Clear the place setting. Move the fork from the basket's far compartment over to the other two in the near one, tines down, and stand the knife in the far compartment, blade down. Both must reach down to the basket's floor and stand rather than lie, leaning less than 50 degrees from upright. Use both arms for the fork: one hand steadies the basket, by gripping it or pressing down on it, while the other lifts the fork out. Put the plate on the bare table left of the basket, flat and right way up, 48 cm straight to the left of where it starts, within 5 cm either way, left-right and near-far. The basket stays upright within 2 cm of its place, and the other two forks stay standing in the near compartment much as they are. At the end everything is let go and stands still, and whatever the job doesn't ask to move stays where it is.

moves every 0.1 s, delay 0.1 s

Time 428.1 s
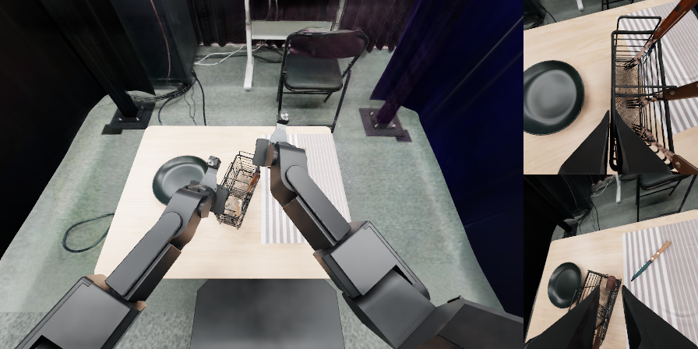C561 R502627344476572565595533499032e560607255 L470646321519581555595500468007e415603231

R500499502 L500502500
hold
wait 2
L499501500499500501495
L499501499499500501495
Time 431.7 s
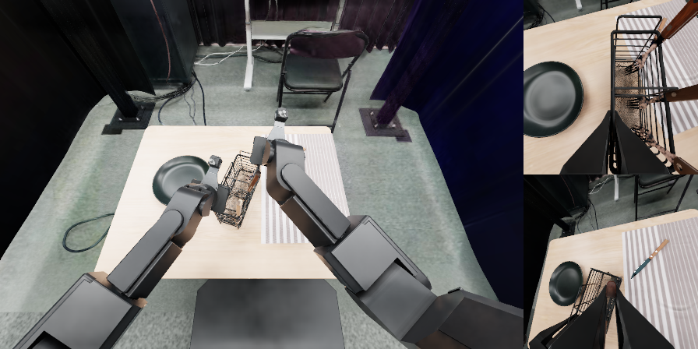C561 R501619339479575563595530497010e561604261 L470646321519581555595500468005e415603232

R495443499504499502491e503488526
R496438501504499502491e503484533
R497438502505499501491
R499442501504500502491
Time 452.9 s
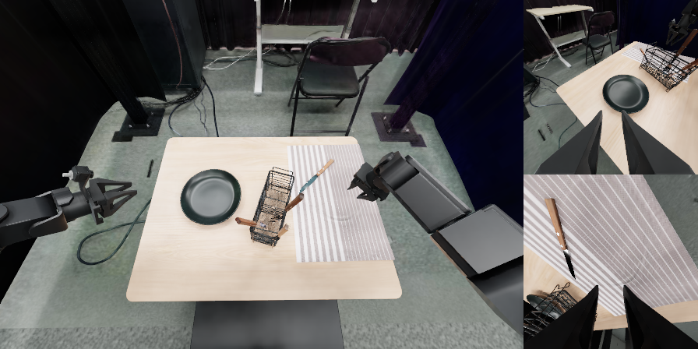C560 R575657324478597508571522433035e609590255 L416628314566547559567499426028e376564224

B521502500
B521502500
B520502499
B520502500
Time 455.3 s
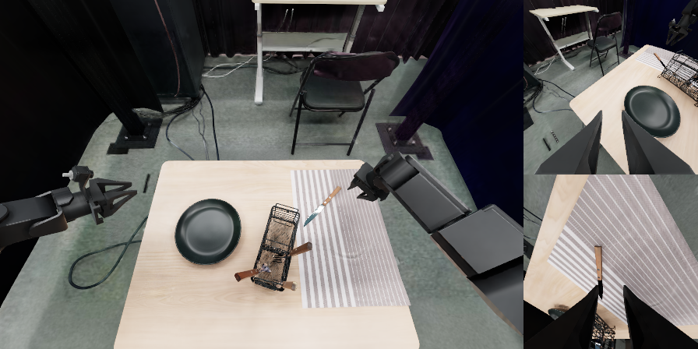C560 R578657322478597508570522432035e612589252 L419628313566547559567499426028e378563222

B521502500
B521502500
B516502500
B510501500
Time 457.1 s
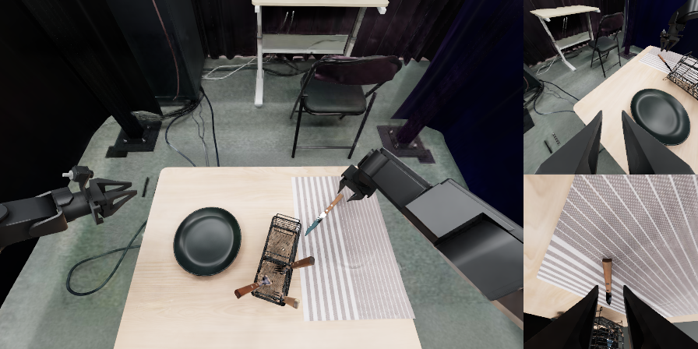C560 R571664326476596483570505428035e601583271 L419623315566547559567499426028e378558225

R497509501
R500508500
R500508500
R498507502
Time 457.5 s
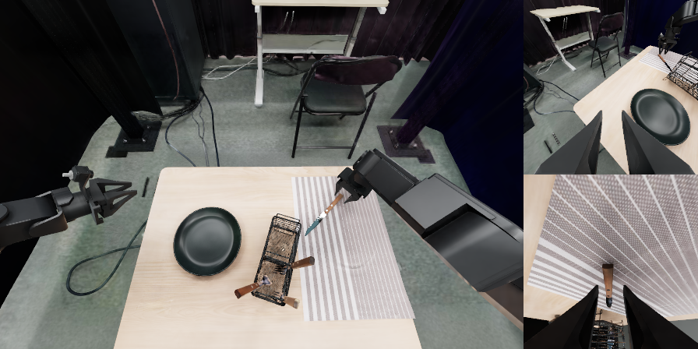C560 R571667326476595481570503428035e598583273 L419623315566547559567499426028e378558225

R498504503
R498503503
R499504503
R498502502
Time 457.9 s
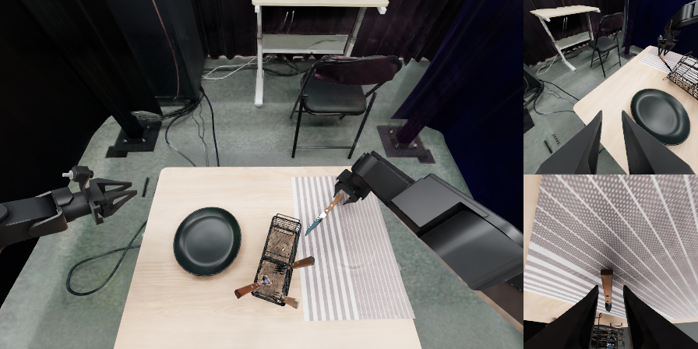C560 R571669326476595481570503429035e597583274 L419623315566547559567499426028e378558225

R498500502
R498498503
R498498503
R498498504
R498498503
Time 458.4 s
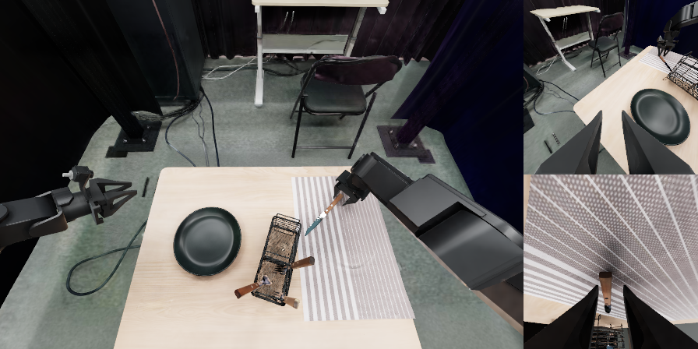C560 R571670326476595481570503428035e596584274 L419623315566547559567499426028e378558225

R498498503
R499499501
hold
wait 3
R500500501500501500488
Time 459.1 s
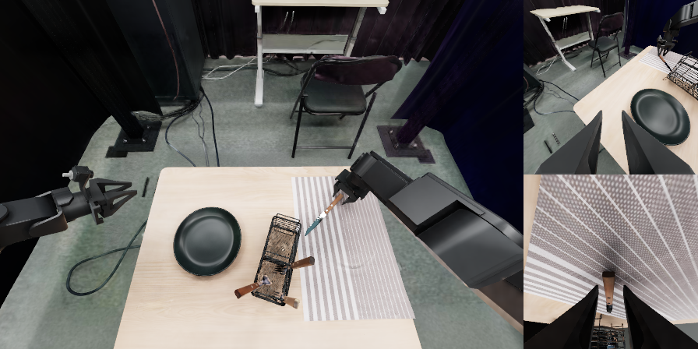C560 R571670326476595481570503428033e596583275 L419623315566547559567499426028e378558225

R499500501500500500488
R499501501500500500484
R499501501500500500491
R499501500500500500481
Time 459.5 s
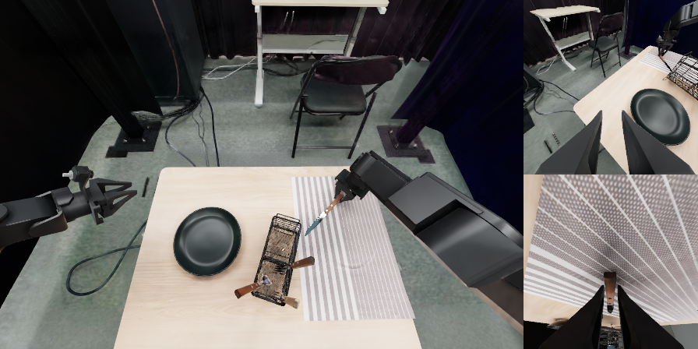C560 R570670327476595481570503428014e595583275 L419623315566547559567499426028e378558225

R500500500500500500486
R500500500500500500488
R500500500500500500488
R500500500500500500488
R500491499501500501490
R500482499
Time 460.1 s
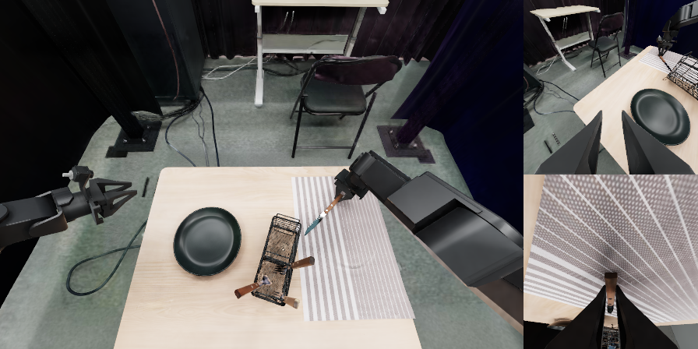C560 R570670326476595481569502427014e596583274 L419623315566547559567499426028e378558225

R497475502507499506490
R502474502512499510490
R504475497512499511490
R503475497512499510490
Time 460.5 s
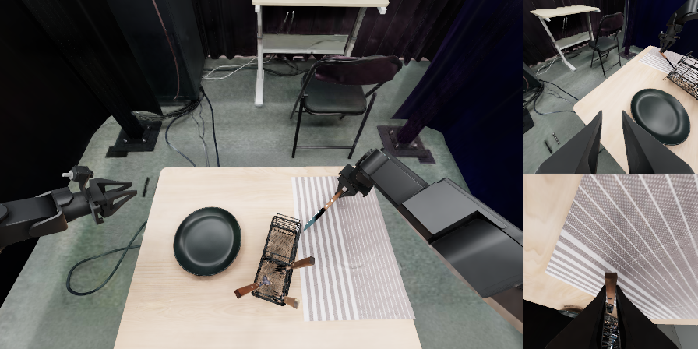C560 R569661327465593491567518428014e602584268 L419623315566547559567499426029e378558225

R499482501508499506490
R499490500504499502490
R500496499
R500497499
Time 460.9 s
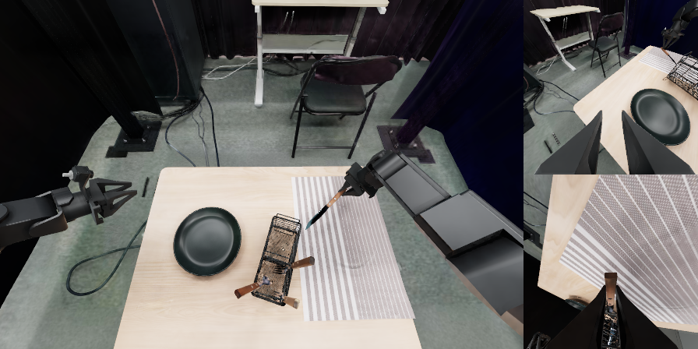C560 R569657328460591497566527430014e606585262 L419623315566547559567499426029e378558225

R501498497
R501499497
R502499498
R502499499
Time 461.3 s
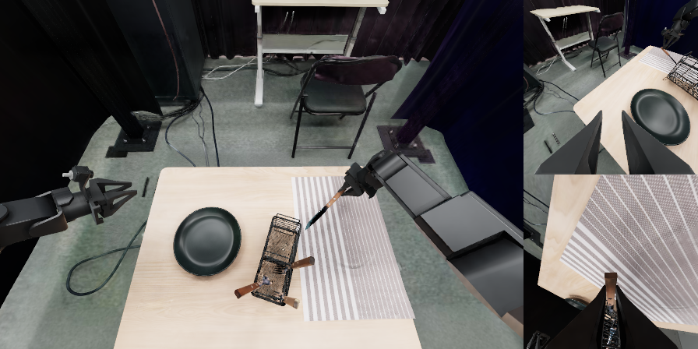C560 R569657327460591497567527430013e606585262 L419623315566547559567499426029e378558225

R501498500
hold
hold
hold
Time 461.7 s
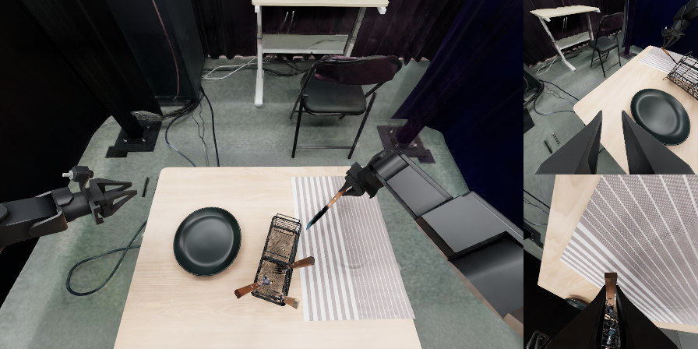C560 R569657327460591497567527431013e607584261 L419623315566547559567499426029e378558225

R501493499502499500490
R501486499504497499490
R500471498510494497490
R497458498515491496490
R492449497518488496490
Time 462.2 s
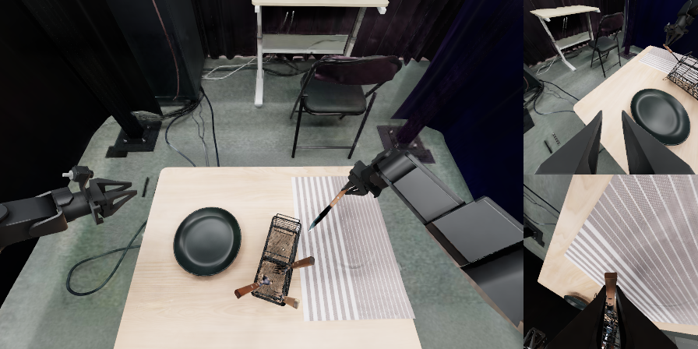C560 R570648326463593505572532438013e612583257 L419623315566547559567499426029e378558225

R489446498519488496490
R485446498519488497490
R483447496518488497490
R481448496518489496490
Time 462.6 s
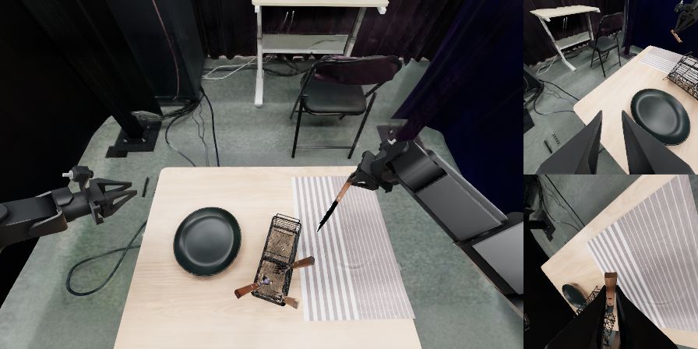C560 R567628325466591522582540459013e619580251 L419623315566547559567499426029e378558225

R479449497519488496490e507495495
R474452495518487497490e503497497
R472456493517488497490
R473457494517488496490
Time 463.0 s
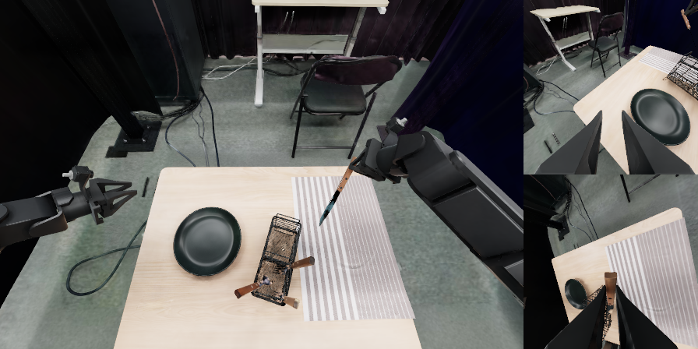C560 R558608324468585542589542484013e622577250 L419623315566547559567499426029e378558225

R471458494517488496490
R468459496519488496490
R466462494518488496490
R464468490517488496490
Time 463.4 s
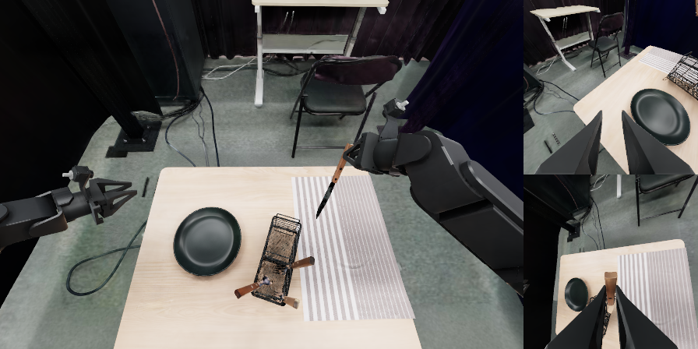C560 R550595322467576556593537504013e622576253 L419623315566547559567499426029e378558225

R463470490517487497490
R462477486516487497490
R462480484516488497490e484511509
R470489486509491499490e486511505
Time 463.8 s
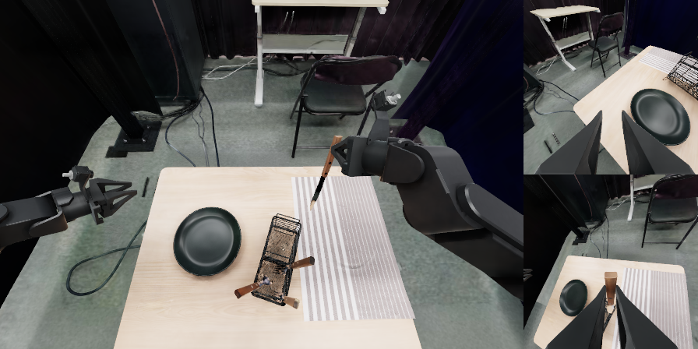C560 R537584319463562569593525527013e619577257 L419623315566547559567499426029e378558225

R472494483508493500490
R472496478512492497490
R472498478508491499490
R474501474507491499490
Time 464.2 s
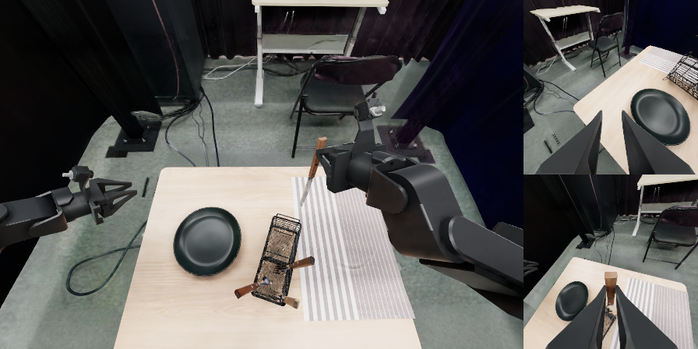C560 R529583313459554573591518538013e616580257 L419623315566547559567499426029e378558225

R478500474509493498490
R475504469506492498490
R481502480504494499490e490512489
R487502484503495500490e494510488
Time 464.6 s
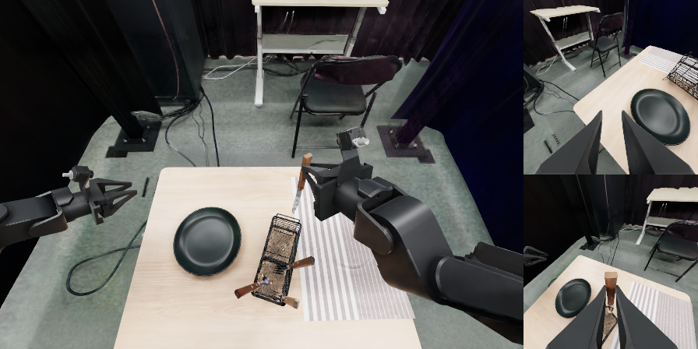C560 R522583303454547575587509548013e613584253 L419623315566547559567499426029e378558225

R492501486504498500490
R492501486503497500490
R490501486502497500490
R492501489502498500490
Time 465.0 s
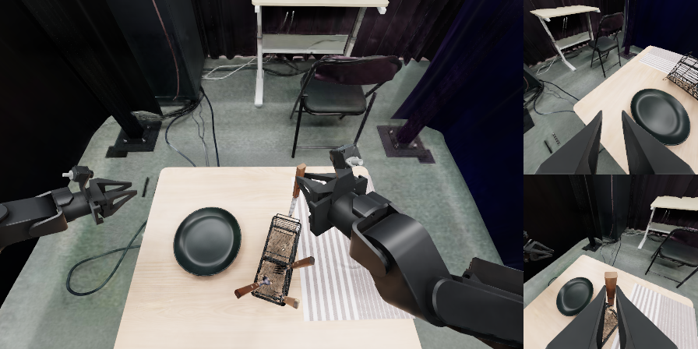C560 R521583300453543577587505549013e612586250 L419623315566547559567499426029e378558225

R492501490501497501490
R492501490501497500490
R493500491502498500490
R493500490
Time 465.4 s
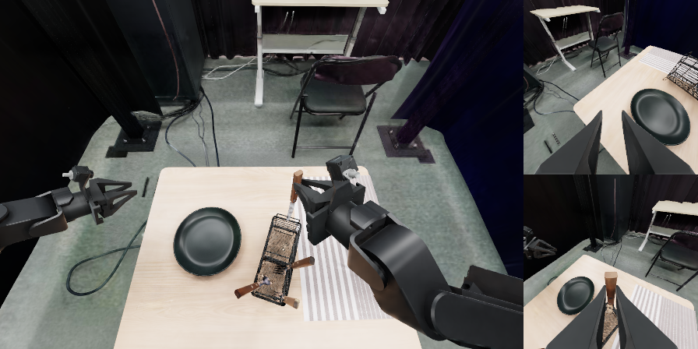C560 R519584297452541577586504551013e612586248 L419623315566547559567499426029e378558225

R494501493
R495500496
R496498498
R496499498
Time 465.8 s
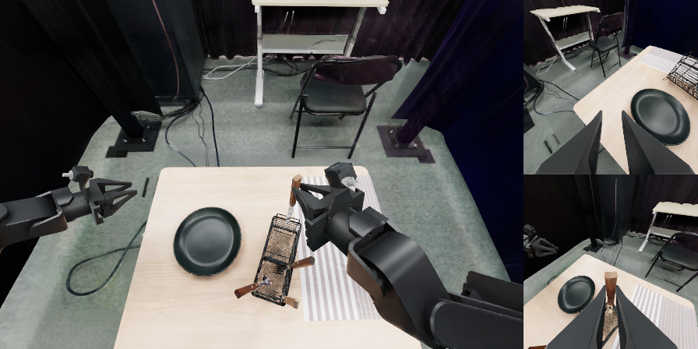C560 R519584296451541577585504552013e611587247 L419623315566547559567499426029e378558225

R496499498
R496499498
R496499499
R498499499
R499499500
hold
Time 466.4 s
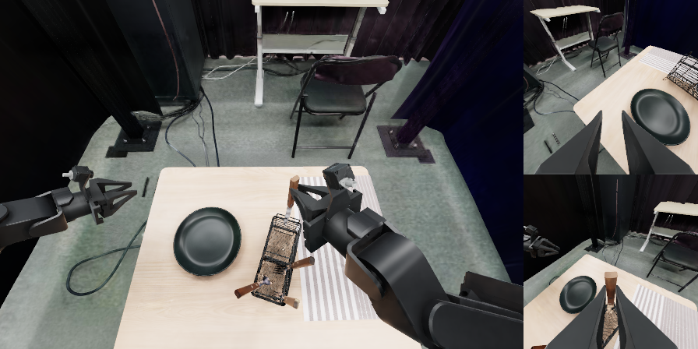C560 R518584295451540577585504552013e611588247 L419623315566547559567499426029e378558225

hold
R500504500
R500509500
R501524498
R501537496
R503549496497500495490
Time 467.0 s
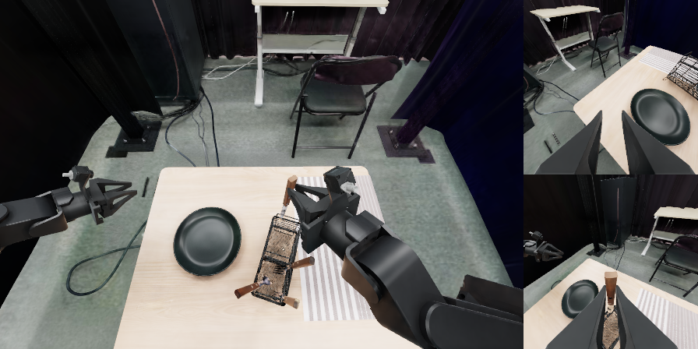C560 R516589294448536578584507553013e611588245 L419623315566547559567499426029e378558225

R505551497498500495490
R506535499498501495490
R507535498497501495490
R504535499
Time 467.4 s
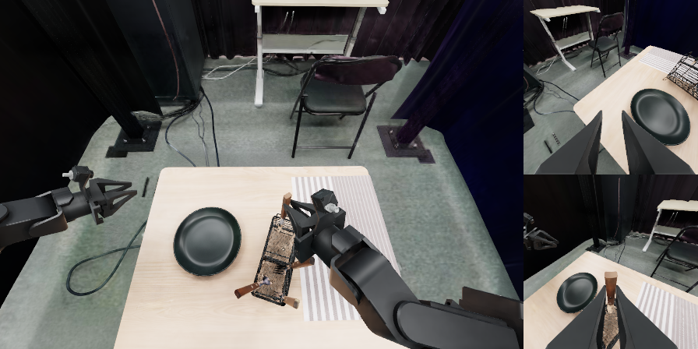C560 R516598294448536578584506553013e612588241 L419623315566547559567499426029e378558225

R506544498498501496490e502501485
R507541498498501495490e501501485
R506533503496502496490
R504525507496501496490
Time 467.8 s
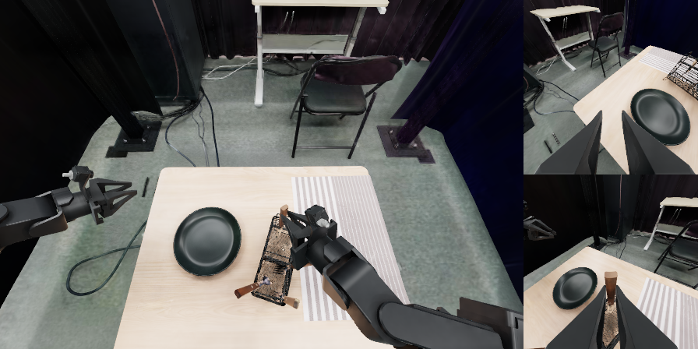C560 R516612292449541575584505554013e612589238 L419623315566547559567499426029e378558225

R501517510497501496490
R499513513496501495490
R499509515497501496490
R499507513498500497490
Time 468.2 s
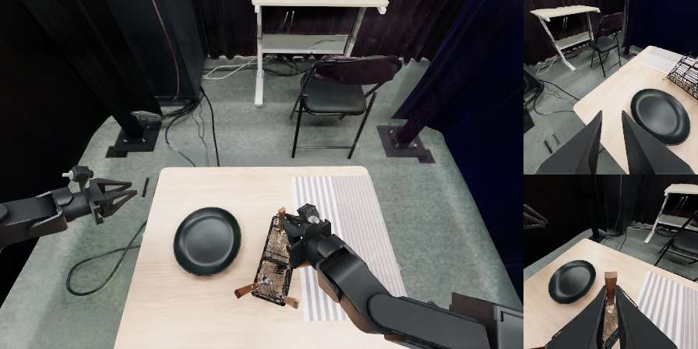C560 R514616294450546573584505554013e611589239 L419623315566547559567499426029e378558225

R501510510497500497490
R501509511498501497490
R501508511498501497490
R500507511498501497490
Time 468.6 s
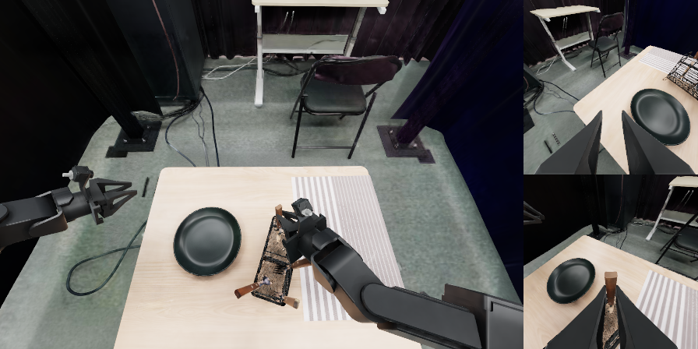C560 R513618296450550571583505555013e609590242 L419623315566547559567499426029e378558225

R502506510498501497490
R503504508
R504503506
R504504506
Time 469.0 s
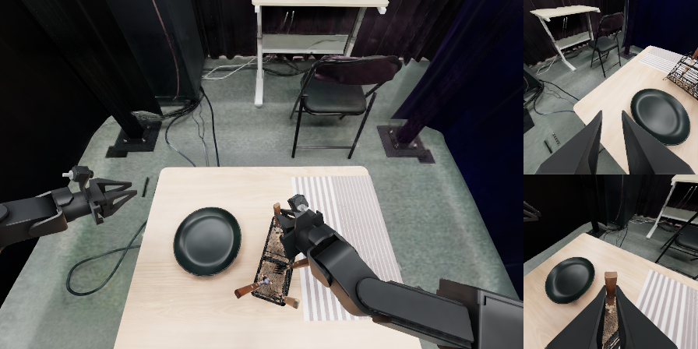C560 R513619297451552570583504555013e608590244 L419623315566547559567499426029e378558225

R504504506
R504504506
R503502505
R502501502
hold
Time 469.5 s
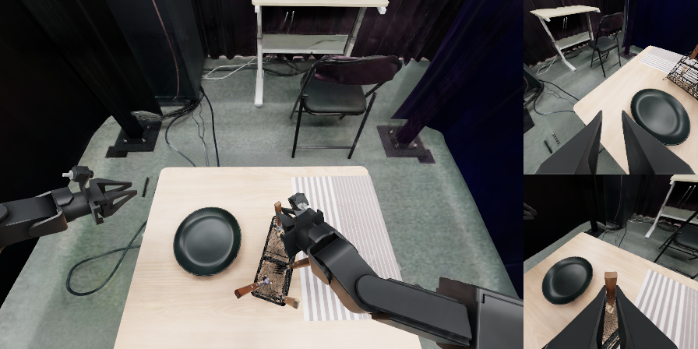C560 R514620298452553570584504554013e608590244 L419623315566547559567499426029e378558225

hold
hold
R500500501500500500514
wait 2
R500499500500500500492
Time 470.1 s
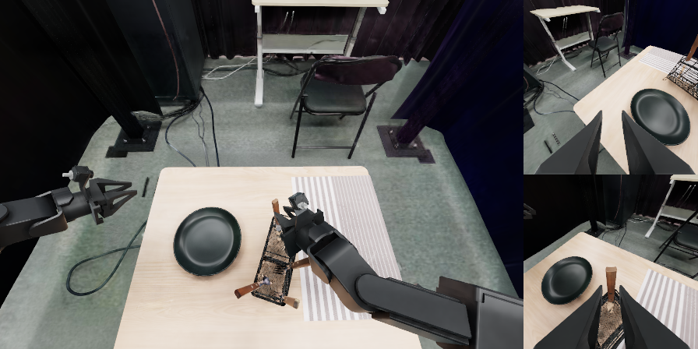C560 R514620298452553570584504554025e608590244 L419623315566547559567499426029e378558225

R500499500500500500490
R500499500500500500494
hold
hold
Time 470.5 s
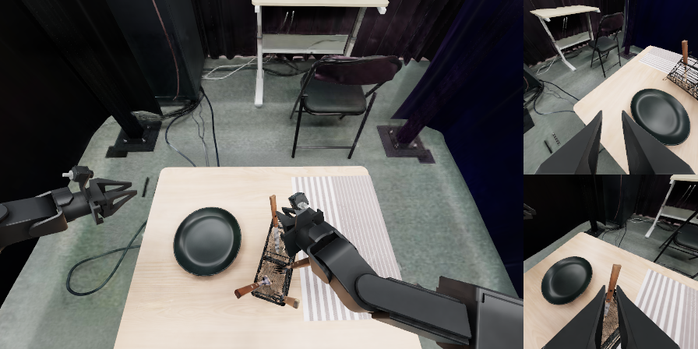C560 R514620298452553570584504554015e608590244 L419623315566547559567499426029e378558225

hold
R500499500500500500508
R500499500501500500508
R500499500501500500505
hold
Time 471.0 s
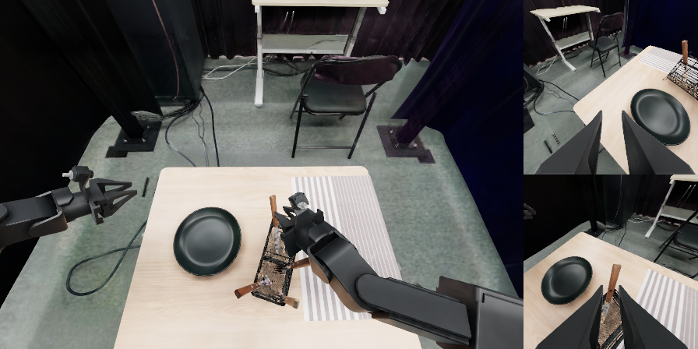C560 R514620298452553570584504554023e608590244 L419623315566547559567499426029e378558225

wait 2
R500500499500500500509
R500500499500500500509
R500500499500500500505
hold
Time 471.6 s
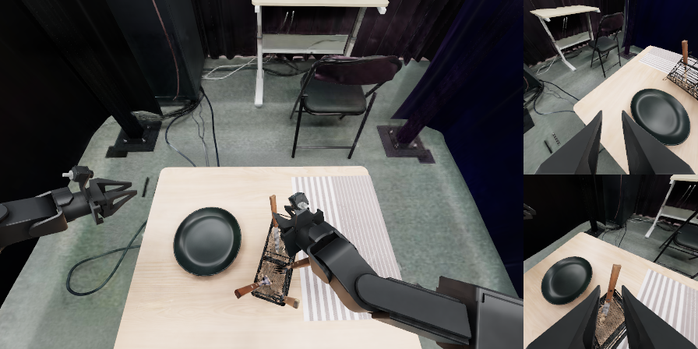C560 R514620298452553570584504554031e609590243 L419623315566547559567499426029e378558225

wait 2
R505490491
R510479484
R511471477
R511468475
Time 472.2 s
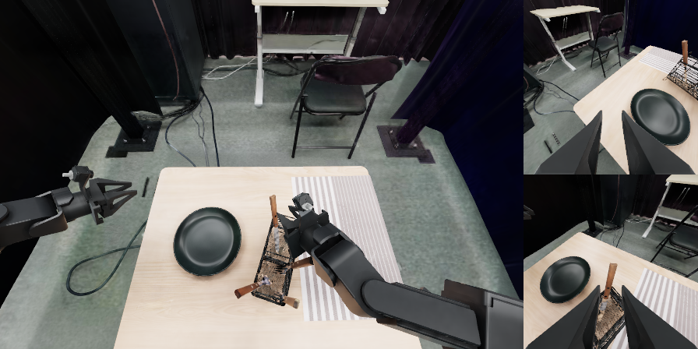C560 R518615295455553572585501553031e611589242 L419623315566547559567499426029e378558225

R511469474499499502512
R511470474499499502512
R511471474499498502514
R511471475499498503508
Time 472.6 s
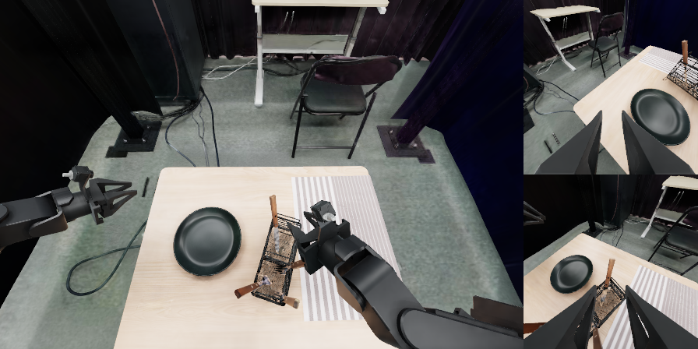C560 R523606287454553571585502553045e616585238 L419623315566547559567499426029e378558225

R507480484500499502505
R501489491e503498491
R498495496e500501494
R499495497
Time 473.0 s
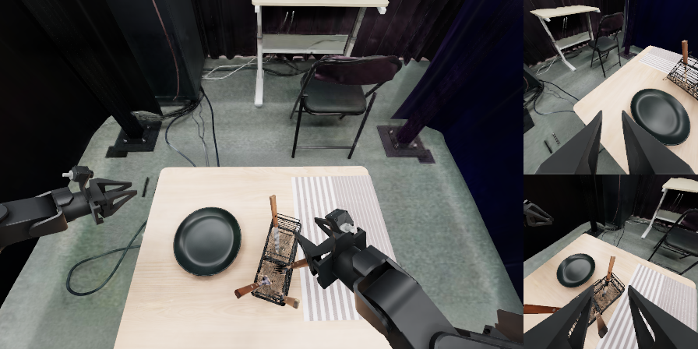C560 R525603283454554570584502554049e619583235 L419623315566547559567499426029e378558225

R499493500
R499493500
R499495500
R499497499
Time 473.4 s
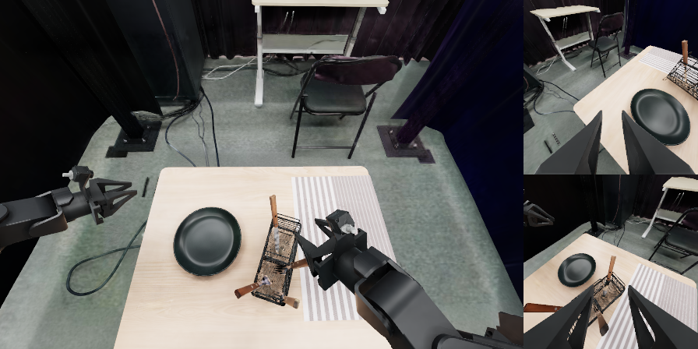C560 R525602283453553571584502554049e619583234 L419623315566547559567499426029e378558225

hold
hold
hold
hold
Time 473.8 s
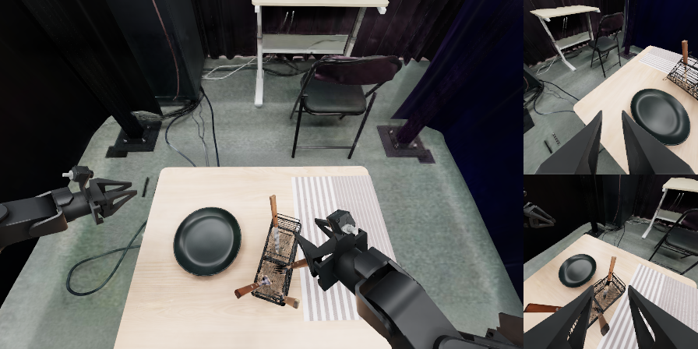C560 R525601282453553571584503554049e619583234 L419623315566547559567499426029e378558225

hold
hold
hold
hold
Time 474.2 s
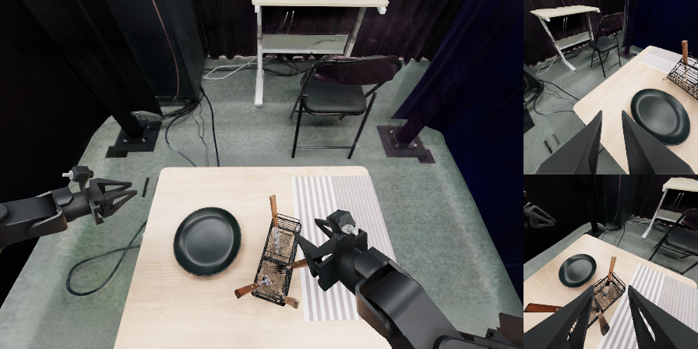C560 R525601282453553571584503554049e619583234 L419623315566547559567499426029e378558225

hold
hold
hold
hold
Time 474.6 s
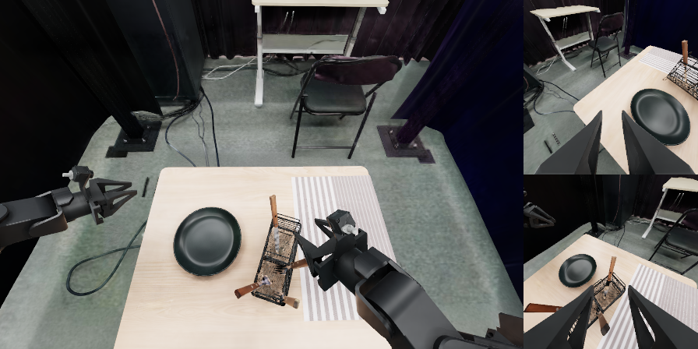C560 R525601282453553571584503554049e619583234 L419623315566547559567499426029e378558225

hold
hold
hold
hold
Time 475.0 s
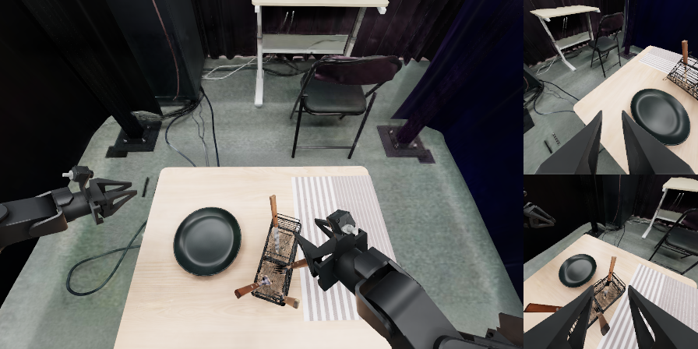C560 R525601282453553571584503554049e619583234 L419623315566547559567499426029e378558225

done
